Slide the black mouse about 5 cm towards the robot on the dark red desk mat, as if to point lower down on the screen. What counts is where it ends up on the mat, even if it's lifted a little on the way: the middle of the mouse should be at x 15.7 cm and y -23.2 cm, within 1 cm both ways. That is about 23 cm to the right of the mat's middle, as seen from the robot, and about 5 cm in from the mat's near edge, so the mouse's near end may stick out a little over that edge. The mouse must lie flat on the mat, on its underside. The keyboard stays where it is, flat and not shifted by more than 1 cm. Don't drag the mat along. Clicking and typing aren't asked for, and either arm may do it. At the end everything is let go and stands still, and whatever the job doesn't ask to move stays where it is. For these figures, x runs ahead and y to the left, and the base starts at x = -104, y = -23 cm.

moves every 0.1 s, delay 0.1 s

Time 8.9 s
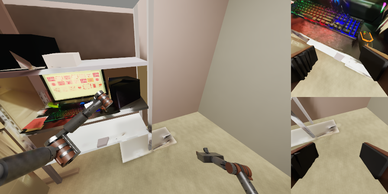C528 R613703377499568573600502499072e616656246 L394617418451572549570499572072e388605332 E500528

B519493489
B519493488
B519493488
B519493488
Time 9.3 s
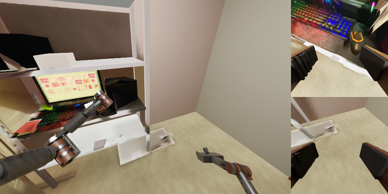C528 R613702374499568573600502500072e617655243 L393616414450572549569499572072e388604327 E500528

B519493488
B520493488
B520493488
B515495491
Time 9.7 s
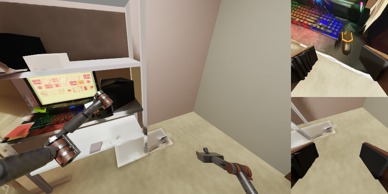C527 R615701379499568573600502500072e619654247 L395616418450572549569499572072e390603331 E500528

B510497494
B505498497
hold
hold
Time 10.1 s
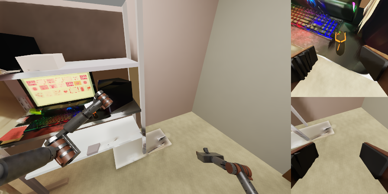C528 R609705379498568573600502500072e614657248 L389619417450572548568499573072e385607330 E500528

hold
L497503503
L493506507
L493506507
L493506507500500500495
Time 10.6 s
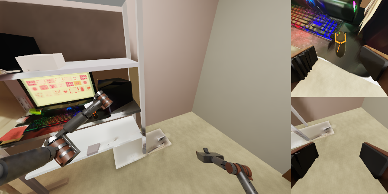C528 R609705379498568573600502500072e614657248 L387620418450572548568499573072e384606330 E500528

L492508508500500500495
L493507507
L494507506
L493509507
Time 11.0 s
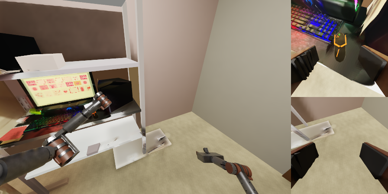C528 R609705379498568573600502500072e614657248 L385623422450572548568499573068e383606330 E500528

L494508506
L494508505500500500494
L494510506500501500494
L494510505
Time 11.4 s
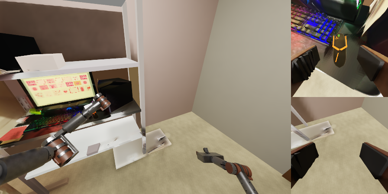C528 R609705379498568573600502500072e614657248 L382627424450572549569499573064e381607330 E500528

L495509504
L496508504
L496507504
L496507503
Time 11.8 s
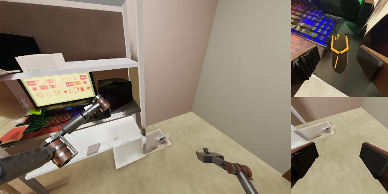C528 R609705379498568573600502500072e614657248 L380630426450572549569499572063e380608330 E500528

L498504501
L498504501
L498505502
L498506502
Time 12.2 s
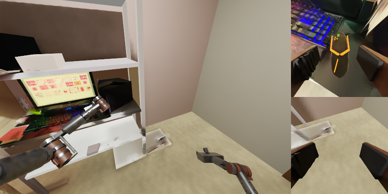C528 R609705379498568573600502500072e614657248 L379632427450572549569499572063e380608329 E500528

L498505502
L498504502
L499504501
L499504501
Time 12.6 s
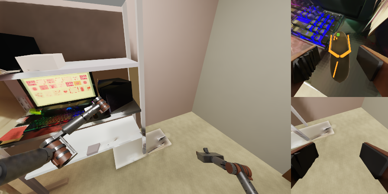C528 R609705379498568573600502500072e614657248 L378634428450572549569499572063e380608329 E500528

L499502501
L499502500
L499503501
L499503501
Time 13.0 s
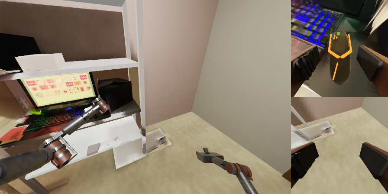C528 R609705379498568573600502500072e614657248 L378636428450572549569499572063e380609329 E500528

L499502501
L499502500
L500502500
L500503501
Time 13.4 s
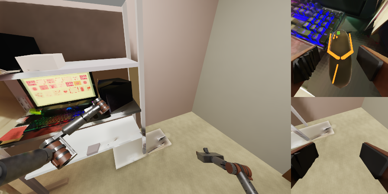C528 R609705379498568573600502500072e614657248 L378637428450572549569499572063e380609329 E500528

L499502501
L499502501
L500502501
L500502500
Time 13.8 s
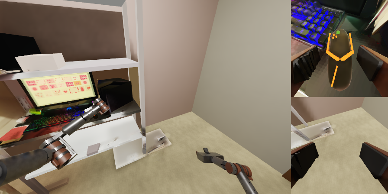C528 R609705379498568573600502500072e614657248 L377638429450572549569499572063e379609329 E500528

L499503500
L499503501
hold
hold
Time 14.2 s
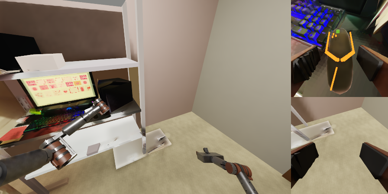C528 R609705379498568573600502500072e614657248 L377638429450572549569499572063e379609329 E500528

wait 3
L500500500500500500495
L500500500500500500495
L500500500500500500495
L500500500500500500495
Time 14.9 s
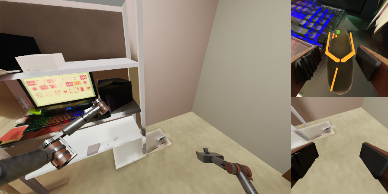C528 R609705379498568573600502500072e614657248 L377638429450572549569499572058e379609329 E500528

L500500500500500500495
L501500500500500500495
L500500500500500500495
L500500500500500500495
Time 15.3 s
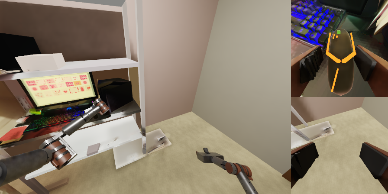C528 R609705379498568573600502500072e614657248 L377638429450572549569499572052e379609329 E500528

L500500500500500500495
L500500500500500500495
L500500500500500500495
L500500500500500500495
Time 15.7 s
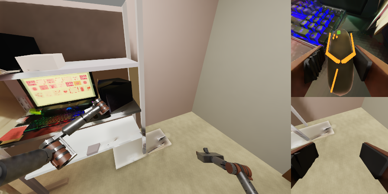C528 R609705379498568573600502500072e614657248 L377638429450572549569499572045e379609329 E500528

L500500500500500500495
L500500500500500500495
L500500500500500500495
L500500500500500500495
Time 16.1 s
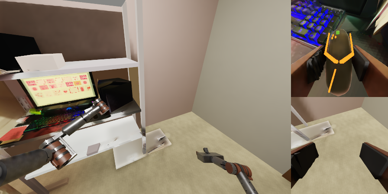C528 R609705379498568573600502500072e614657248 L377638429450572549569499572042e379609328 E500528

L500500500500500500495
L501500496500502500507
L503499493500503500500
L502500493500504500500
L502500494500504500500
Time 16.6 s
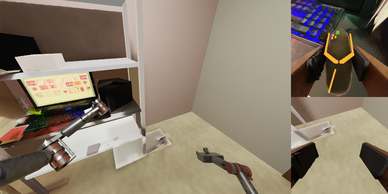C528 R609705379498568573600502500072e614657248 L378638428452572551571499570042e378611327 E500528

L502500494500503500500
L502500495500503500500
L501500496
L501500496500502500500
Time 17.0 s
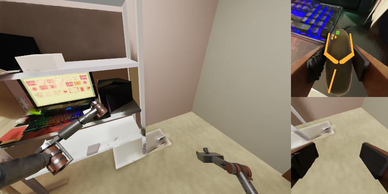C528 R609705379498568573600502500072e614657248 L379638425454572553574499567042e375614325 E500528

L502500496500503500500
L501501496
L501501497500502500500
L501500498
